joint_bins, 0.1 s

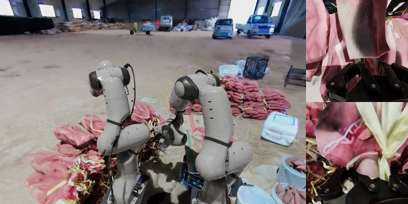R joints 40 27 4 -138 148 129 23, 358 242 92, 29 86 -43, 86 -43 -28, 63. L joints 43 30 -4 -98 -11 100 -25, 453 521 178, -22 -45 -86, -92 40 3, 32. Camera -520 -73 883, 86 25 -45, 28 -96 0

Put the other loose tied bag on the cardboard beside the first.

128 125 128 127 128 131 129 181 128 128 128 128 128 127 128 96
